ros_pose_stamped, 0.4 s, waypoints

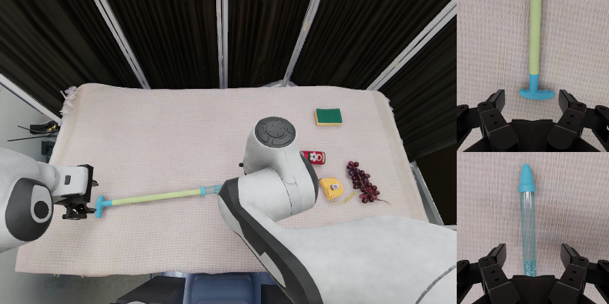R 442 -74 110, -2 0 -100, -98 -17 2, 70. L 355 415 114, 0 0 -100, -98 -21 0, 70. Camera 282 -5 749, 37 2 -93, 7 -100 0
right_pose: {position: {x: 0.4421, y: -0.0740, z: 0.1104}, orientation: {x: 0.766, y: -0.643, z: -0.007, w: 0.008}}
right_gripper: {position: 0.0701}
left_pose: {position: {x: 0.3549, y: 0.4148, z: 0.1139}, orientation: {x: 0.779, y: -0.628, z: 0.003, w: 0.001}}
left_gripper: {position: 0.0704}

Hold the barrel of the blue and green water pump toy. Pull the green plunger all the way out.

right_pose: {position: {x: 0.4489, y: -0.0692, z: 0.1180}, orientation: {x: 0.774, y: -0.633, z: 0.000, w: 0.001}}
right_gripper: {position: 0.0704}
left_pose: {position: {x: 0.3510, y: 0.4133, z: 0.1166}, orientation: {x: 0.777, y: -0.630, z: 0.001, w: 0.000}}
left_gripper: {position: 0.0700}
